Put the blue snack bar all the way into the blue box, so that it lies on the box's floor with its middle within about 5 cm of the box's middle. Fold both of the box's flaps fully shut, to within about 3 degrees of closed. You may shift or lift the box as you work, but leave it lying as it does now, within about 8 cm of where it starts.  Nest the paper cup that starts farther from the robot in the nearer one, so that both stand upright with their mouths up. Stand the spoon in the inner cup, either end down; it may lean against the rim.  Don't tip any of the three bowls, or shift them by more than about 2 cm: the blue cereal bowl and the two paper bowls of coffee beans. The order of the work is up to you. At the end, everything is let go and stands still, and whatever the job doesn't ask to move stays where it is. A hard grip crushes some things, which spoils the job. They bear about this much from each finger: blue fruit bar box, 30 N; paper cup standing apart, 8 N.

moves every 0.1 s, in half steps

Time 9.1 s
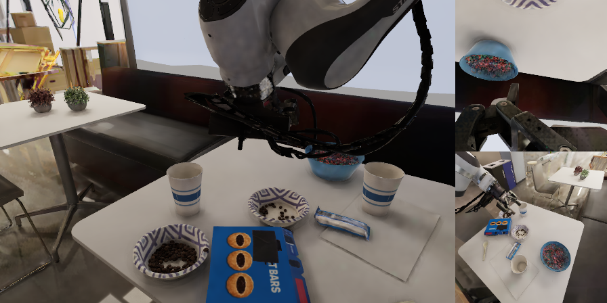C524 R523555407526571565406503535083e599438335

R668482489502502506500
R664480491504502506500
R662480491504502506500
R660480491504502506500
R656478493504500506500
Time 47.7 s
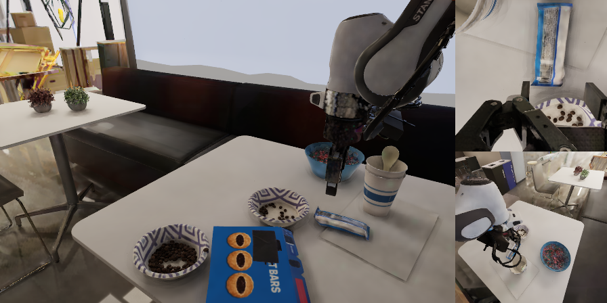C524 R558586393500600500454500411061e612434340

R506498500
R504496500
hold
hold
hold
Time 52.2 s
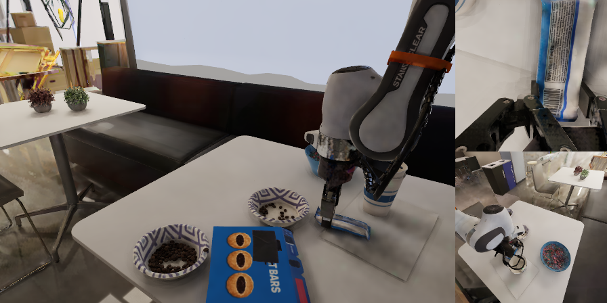C524 R557608392500600500455500411043e601447352

hold
hold
R508478492
R517456481
R523428475500508500490
R524406469500516500490
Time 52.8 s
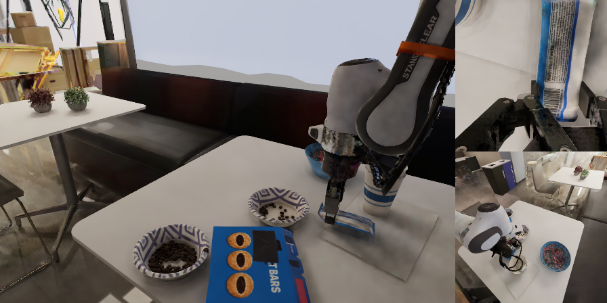C524 R559603391500600501454501411043e604443349

R522416463498536500490
R518434455498554500490
R513456451498570500490
R509474449496578498490
R507484450496584498490
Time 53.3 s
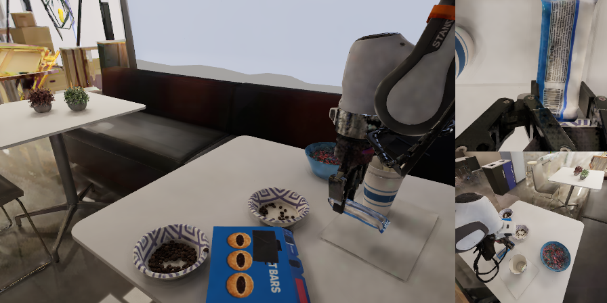C524 R562593385500600502425501434043e609435339

R505488454498588498490
R506492456498592498490
R504492456498596498490
R502494456500600500490
R502494456500600500490
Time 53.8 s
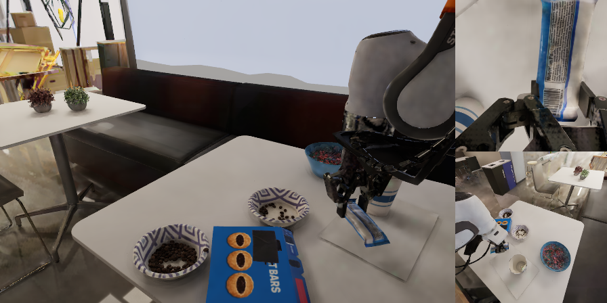C524 R563592377502600502401502487043e608433333

R502496456500600500490
R502496458500602502490
R500496458502602502490
R500496460502602502490
R500498458502600502490
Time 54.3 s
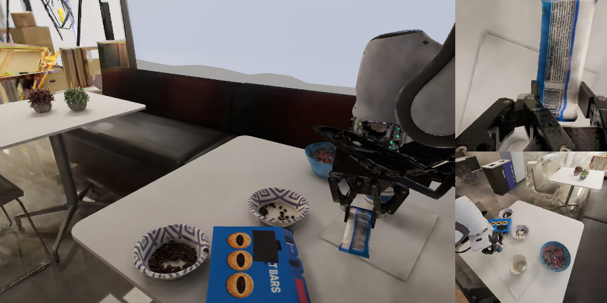C524 R564592369503600501413502549043e607431328

R500498460502600502490
R500500460502598502490
R500500462500596502490
R496506464500592502490
R494510468500588502490
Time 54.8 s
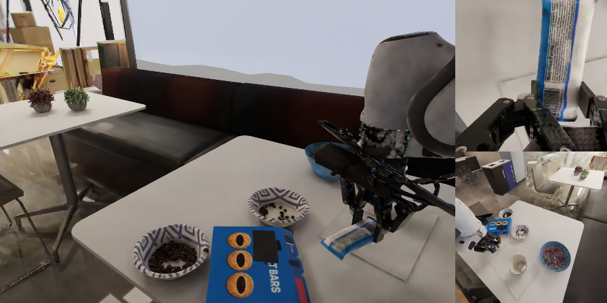C524 R565593362504600500456501590043e606431324

R490522470502582500490
R489534475502576500490
R481560483502556500490
R475584491502538498490
R478576499502522498490
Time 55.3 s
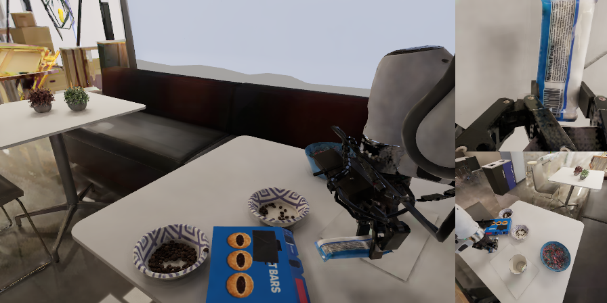C524 R563598356503600500492500600043e601433323

R480560507500512498490
R483538511500508498490
R483522511
R482514509
R484512507
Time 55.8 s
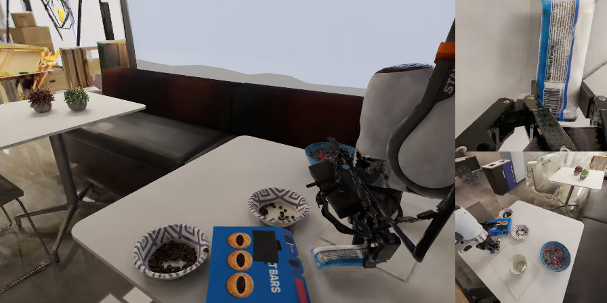C524 R562603357504600500496500600043e595437325

R488512503
R494510500
R498508500
hold
hold
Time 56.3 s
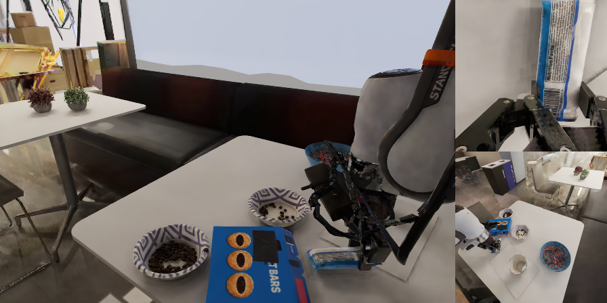C524 R561605358504600500498500600043e593439326

hold
hold
R500496498
R500496498
R500496498
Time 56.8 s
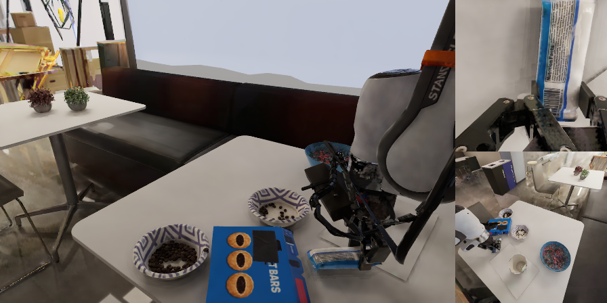C524 R561605358504600500497500600043e592439326

R500496498
R500496498
R500496498
R482502499
R464508500500502500490
R452508501
R448510499
R460506498
R474498499500504496490
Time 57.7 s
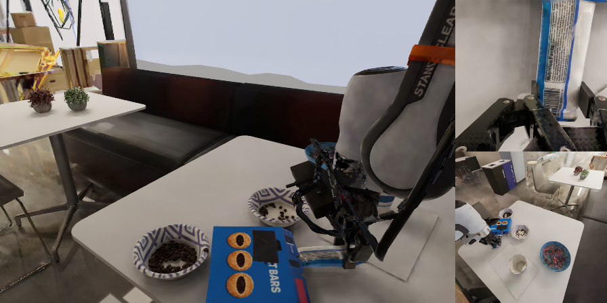C524 R553604358502600500496500600043e591439324

R492486500500504494490
R504474502500504494490
R508462502
R508454500
R506454496
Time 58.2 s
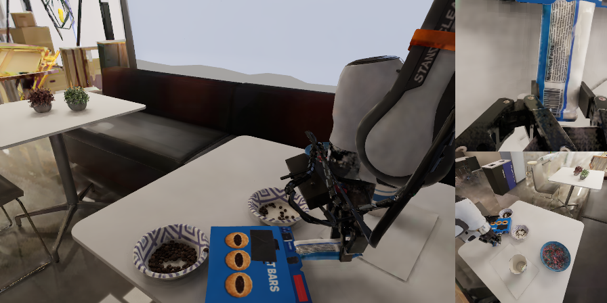C524 R552599359503600500497500600043e593437321

R506458494
R502468492
R496476492
R492486494
R488492497
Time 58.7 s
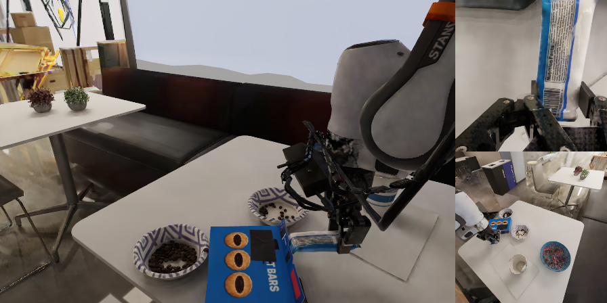C524 R549595358503600499497501600043e597435320

R484498499
R482500503
R486504503
R490506505
R510508503
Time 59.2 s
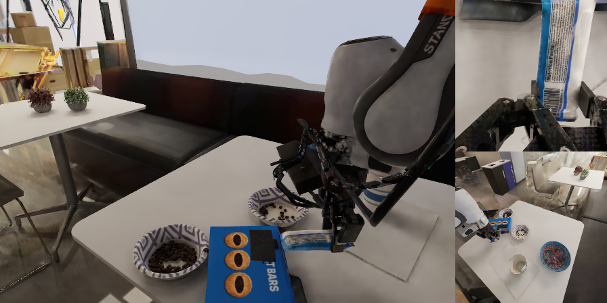C524 R546594358502600499497501600043e597435319

R526510503
R540522502502502494490
R550530503
R542544506
R526554507
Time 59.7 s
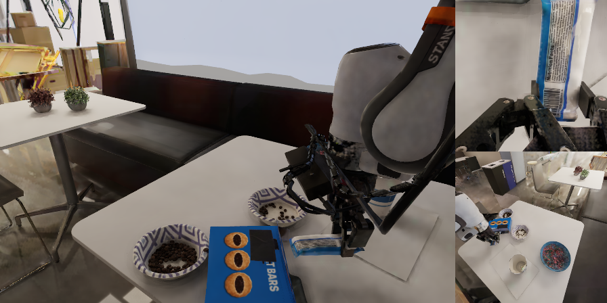C524 R552597357504600498498502600043e596435320

R514558505
R506562506
R500548506
R496534508
R495520510
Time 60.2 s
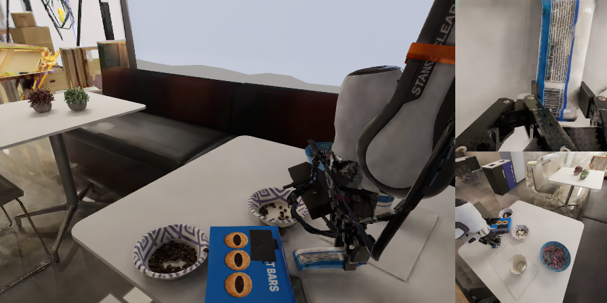C524 R553604357505600499498502600043e591439323

R495512510
R497510510
R498510508
R500508504
R500506502
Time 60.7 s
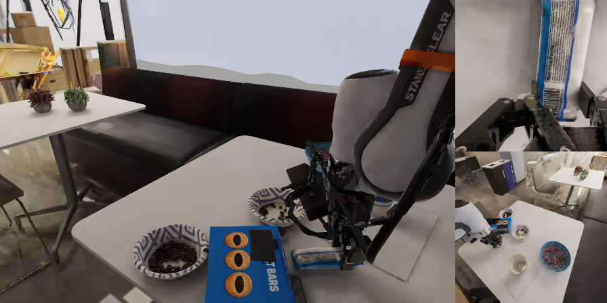C524 R553605358505600500498501600043e589441324

hold
hold
hold
hold
R484498503500498502490
R466498508500496502490
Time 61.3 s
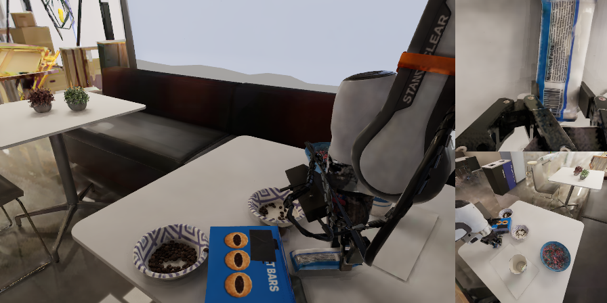C524 R552605358504600500497500600043e588441324

R448500509
R440504509500494498490
R434508504498496496490
R430510500498496496490
R430510502
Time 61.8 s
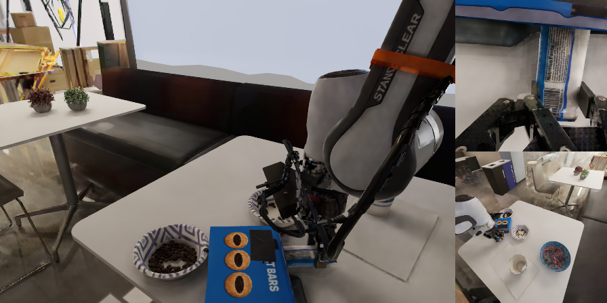C524 R539605359501600500494500600043e585444323

R432510502500500494490
R440510501500502492490
R448510503502502492490
R468508504502502492490
R488506505502500492490
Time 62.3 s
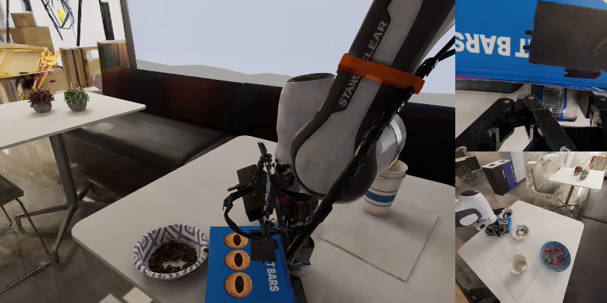C524 R528606359501600499494501600043e581447322

R502504504502500492519
R508500504502500494519
R508498504502502494519
R506498502502502494512
R506498500
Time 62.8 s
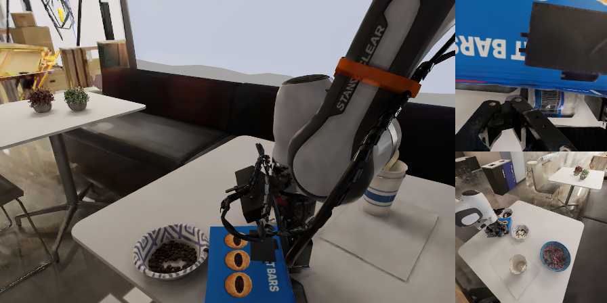C524 R528607360503600500495500600062e580448321

R504498498
hold
hold
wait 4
R510488499499506510500
R522478497499512522500
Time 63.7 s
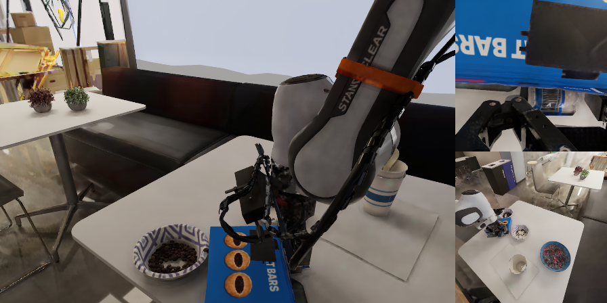C524 R529607360503600500496500600062e581448322

R548472495500512532500
R576468496498506536500
R588472499500502532500
R576472506501500524500
R573478508503498522500
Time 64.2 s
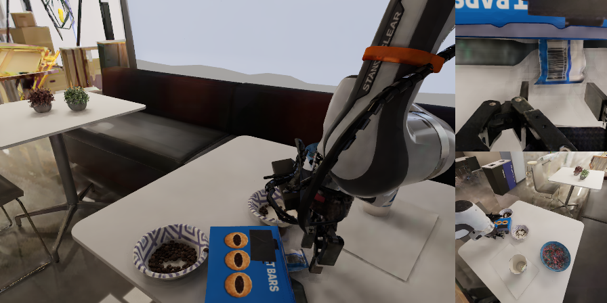C524 R539606359485599498501502600062e591445337

R552482505505498516500
R538496502505498516500
R526514501507498514500
R510520499505498510460
R500522498504498506460
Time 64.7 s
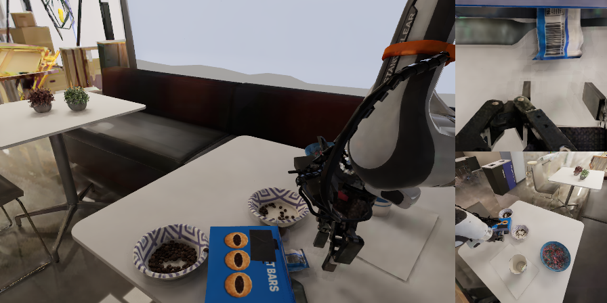C524 R544606359478597498501502600054e599446350

R474512499504498506462
R450504503504498508472
R434498506504498508481
R428498506504498508491
R432502504504500506500
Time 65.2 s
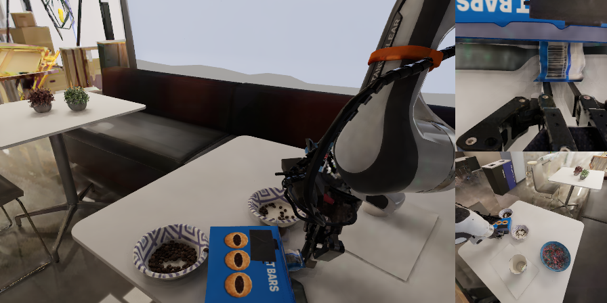C524 R535606359474596499499501600020e597449351

R436504504504502506500
R446506505502504506500
R454506505500504508500
R472506508500504506500
R484504507502504504500
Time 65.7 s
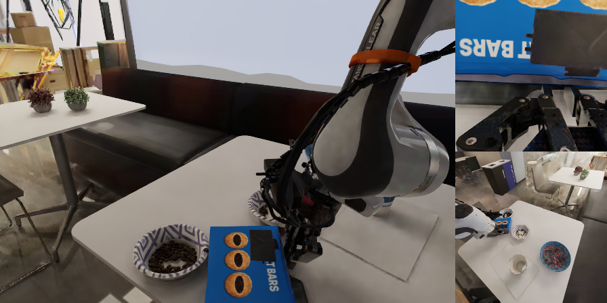C524 R526607358470596499499501600020e593452351

R492502506
R496500506
R498498506
R498498506
R500500504
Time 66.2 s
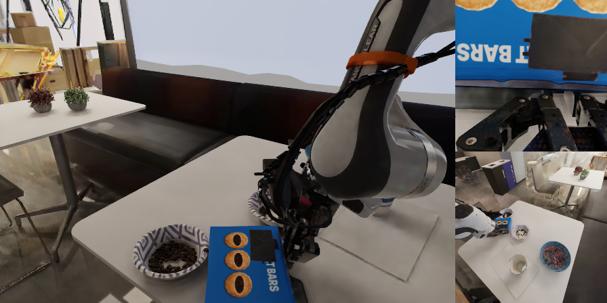C524 R525607359470595500500500600020e593452351

R502500504
R502500504
R502500504
hold
hold
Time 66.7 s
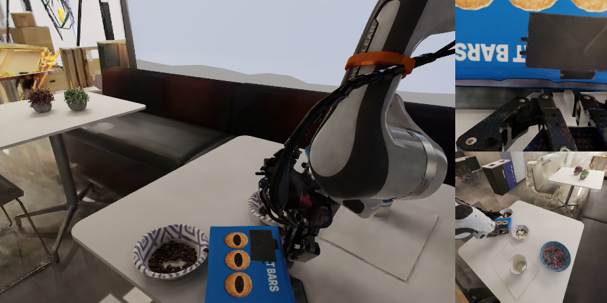C524 R525607359469595500500500600020e593453352

hold
hold
R504492498
R508482498500500496500
R522470497499500490500
R534456494499500484500
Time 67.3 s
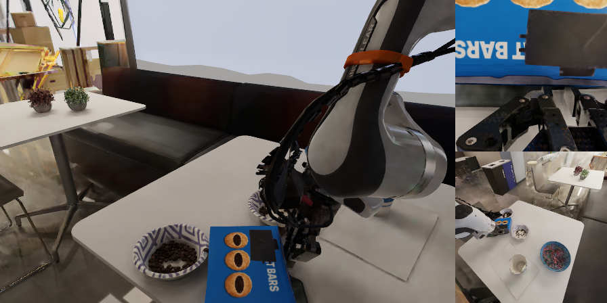C524 R527607360471596500501500600020e592451349

R559454487499498474500
R579452478500498468500
R582468463500502466500
R579484452500504466500
R553504447499504476500
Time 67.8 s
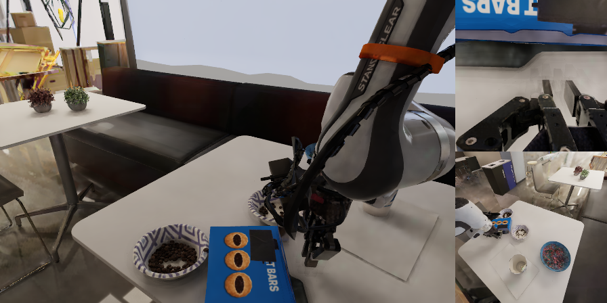C524 R537604356489599501499499600020e587444328

R534518454499502484500
R514522461497502490500
R502522468498504494500
R492516470
R480510467
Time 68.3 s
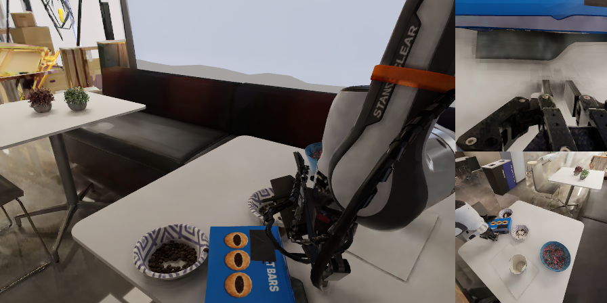C524 R539608349494600500499500600020e584445323

R481504475
R487500483
R494500492
hold
hold
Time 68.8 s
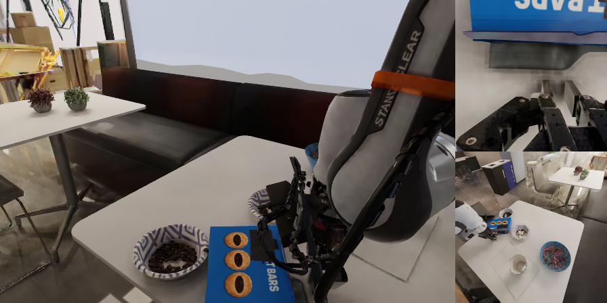C524 R537609346494600499499501600020e583446321

hold
hold
hold
hold
hold
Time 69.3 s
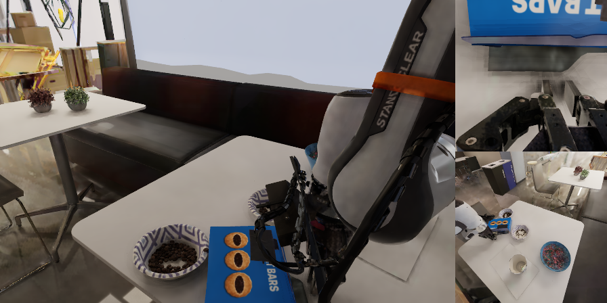C524 R537609346494600500501500600020e582446321

hold
hold
hold
R497498490
R491498480
R484498473
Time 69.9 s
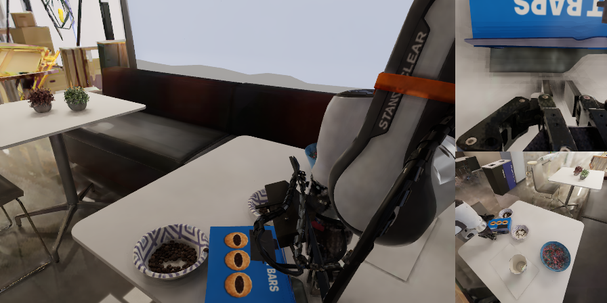C524 R536609345494600500501500600020e582446320

R480498467
R478496469
R476496471
R477492477
R473490479
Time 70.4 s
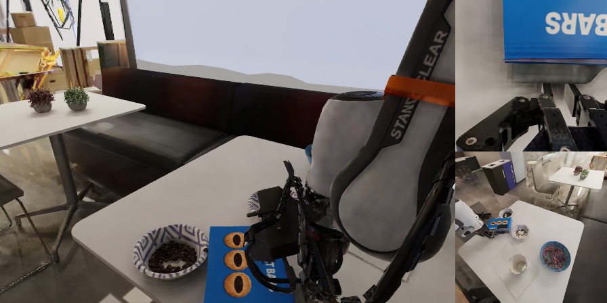C524 R532608340494600501501499600020e581445315

R471488486
R469484488
R478488493
R488490497
R494494498
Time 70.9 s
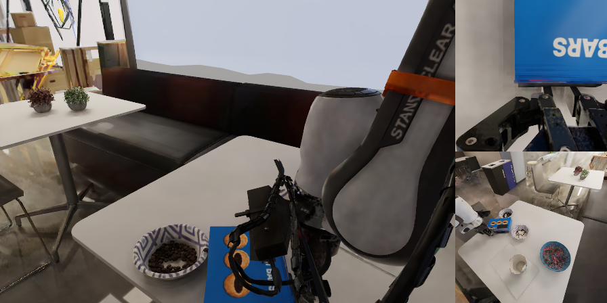C524 R528606338494600501501499600020e581445312

R498494498
R498496496
R498496496
R498496496
R500496498
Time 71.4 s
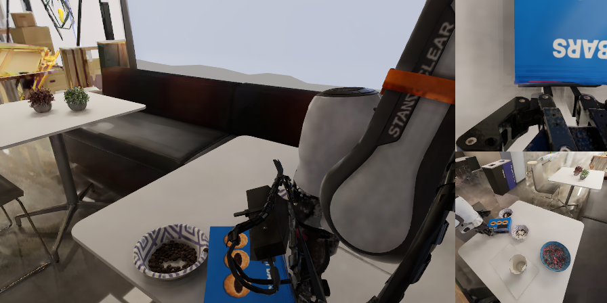C524 R528606338495600500501500600020e581445312

R500496498
R500496498
R500496500
R500496500
hold
hold
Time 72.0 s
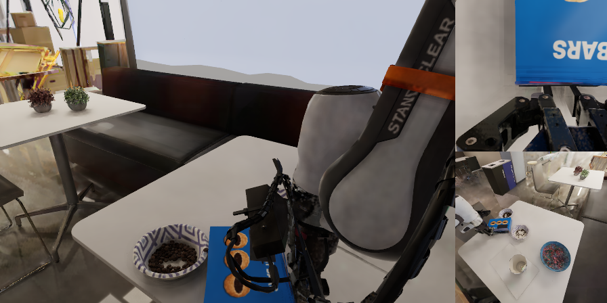C524 R528606338495600500501500600020e582445312

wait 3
R496500500
R490500501
R490500501
R490500499
R492500498
R494502498
R494502500
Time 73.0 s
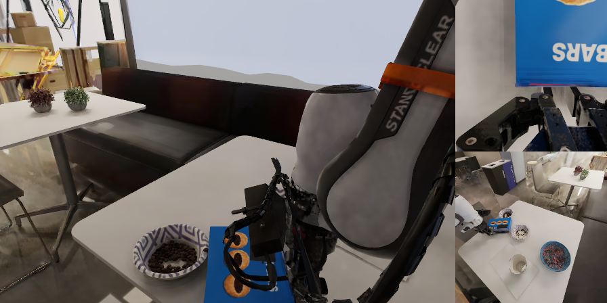C524 R527606338495600500501501600020e582445312

R494502500
R494502500
R496502500
hold
hold
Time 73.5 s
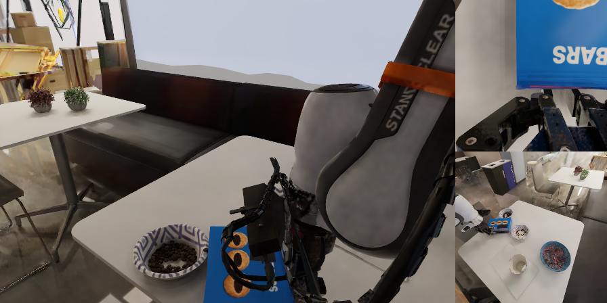C524 R527605338495600500501500600020e582445312

hold
hold
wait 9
R496500500
R492500498
R492500498
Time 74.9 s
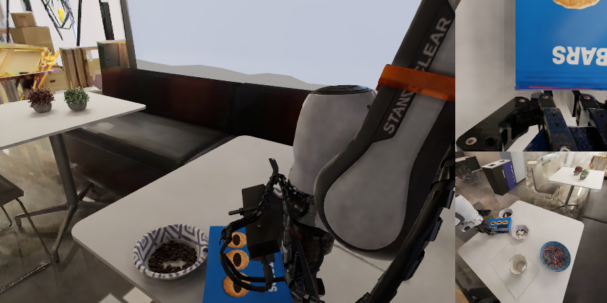C524 R526606338495600500501500600020e581445312

R494502498
hold
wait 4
R512488501500504508500
R524476503501506516500
R529448512501506516500
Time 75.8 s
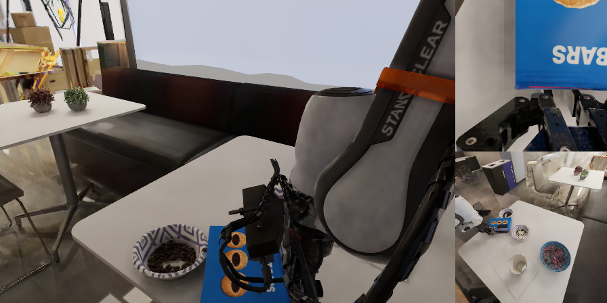C524 R526606338492600500503500600020e582445312

R533418522501502510500
R522390537500500508500
R512372537
R484394535
R458420532
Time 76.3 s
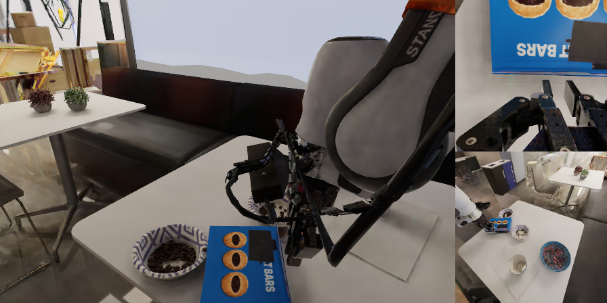C524 R524590347488599501503499600020e591437313

R434462532
R414496535
R427526526
R447550517
R472562510
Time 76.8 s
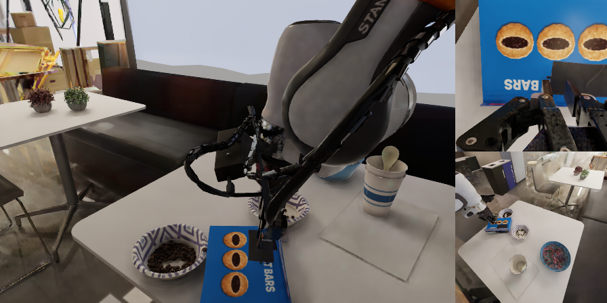C524 R513589351488599501503499600020e588439313

R488564503
R508540502
R522514503
R542494502
R560482499
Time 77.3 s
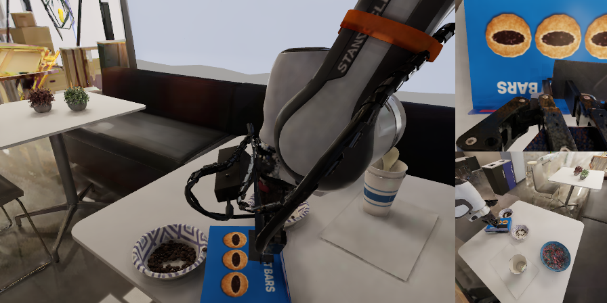C524 R515596352490600501504499600020e584443314

R574482494
R580482492
R574492490498498506500
R566500490
R550510491
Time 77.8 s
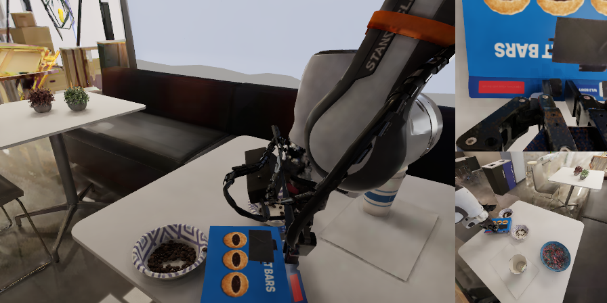C524 R526597351490600500504500600020e587440317

R538516494
R526520497
R518524501
R510530503
R506534504
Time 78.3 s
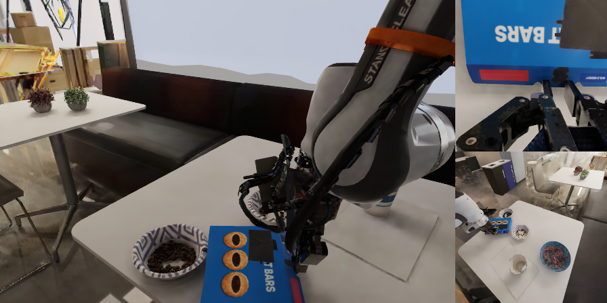C524 R530601350489599499504501600020e586442320

R494532504
R482528507
R476522507
R474516507
R480510507
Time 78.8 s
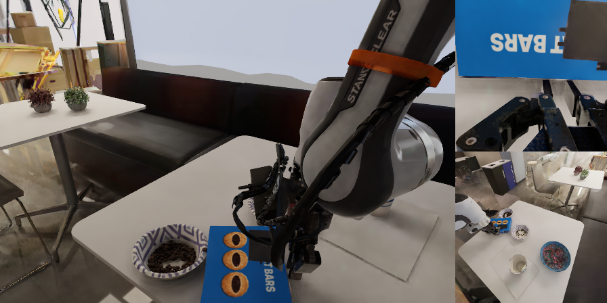C524 R527605351489599499503501600020e583445321

R488506505
R494504502
hold
hold
hold
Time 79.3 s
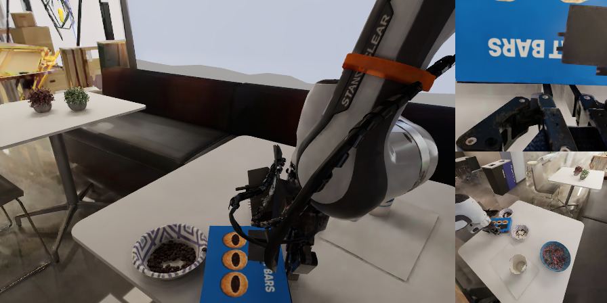C524 R527606351489599499503501600020e582446321

hold
hold
hold
hold
hold
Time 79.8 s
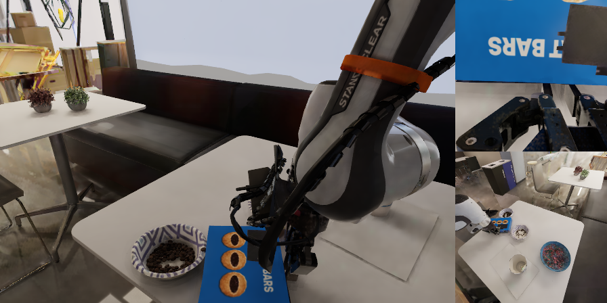C524 R526606351488599500503500600020e582446322

hold
hold
hold
hold
R498500498
R494500500
R494500500
R496500498
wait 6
